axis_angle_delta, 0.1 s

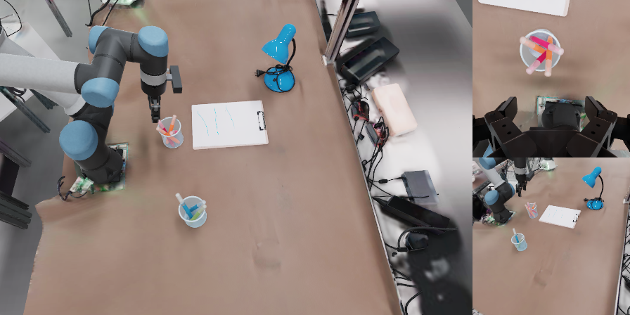R 244 85 237, -23 -7 -97, 16 -99 3, 84. Camera 478 -534 1081, 3 45 -89, 100 -7 0

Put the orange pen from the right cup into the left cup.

done
